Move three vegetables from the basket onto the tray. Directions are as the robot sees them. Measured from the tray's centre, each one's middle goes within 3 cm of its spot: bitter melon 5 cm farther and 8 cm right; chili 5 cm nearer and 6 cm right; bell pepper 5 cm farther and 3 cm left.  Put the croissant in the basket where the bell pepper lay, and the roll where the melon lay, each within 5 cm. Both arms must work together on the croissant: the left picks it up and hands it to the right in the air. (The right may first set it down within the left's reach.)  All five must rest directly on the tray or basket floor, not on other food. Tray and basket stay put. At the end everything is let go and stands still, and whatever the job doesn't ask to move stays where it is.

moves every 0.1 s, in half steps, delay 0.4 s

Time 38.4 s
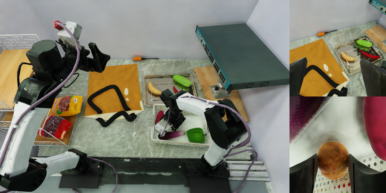C557 R539717350496600494425501566046 L453605370543514589590488458088

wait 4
R502498500500502498534
R502498500500502498534
R502498500500502498528
hold
hold
hold
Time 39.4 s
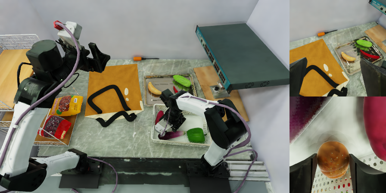C557 R539717350496600494425501566051 L453605370543514589590488458088

hold
R504494498
R506490496498500498500
R506480492496500496500
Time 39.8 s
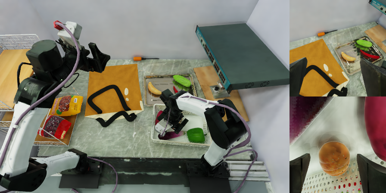C557 R539717350496600494425501566078 L453605370543514589590488458088

R506468492
R506450492496506498500
R504436492496510500500
R511426483494524502500
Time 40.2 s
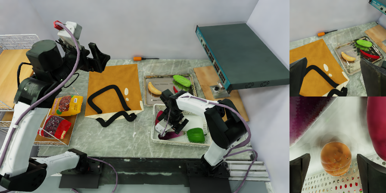C557 R539717349497600493425502566078 L453605370543514589590488458088

R519424475490538504500
R534430458480558507500
R544438448472574509500
R551446438466586512506
